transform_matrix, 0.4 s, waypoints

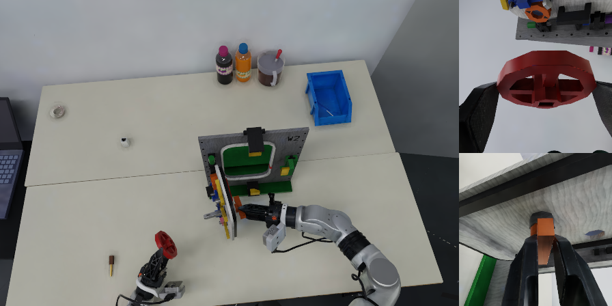R 325 -15 184, 27 94 -20, 39 8 92, 11. L 261 188 141, 75 -48 44, 44 -13 -89, 74. Camera 79 22 1017, 44 -2 -90, -8 -100 -2
right matrix: -0.882 0.389 0.265 0.325 0.321 0.084 0.943 -0.015 0.345 0.917 -0.199 0.184; gripper: 0.011
left matrix: -0.488 0.439 0.755 0.261 -0.866 -0.132 -0.483 0.188 -0.112 -0.889 0.444 0.141; gripper: 0.074

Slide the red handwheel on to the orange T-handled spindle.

right matrix: -0.882 0.389 0.265 0.325 0.321 0.084 0.944 -0.015 0.345 0.917 -0.199 0.184; gripper: 0.000
left matrix: -0.402 0.743 0.535 0.293 -0.724 0.100 -0.682 0.143 -0.560 -0.662 0.498 0.161; gripper: 0.061
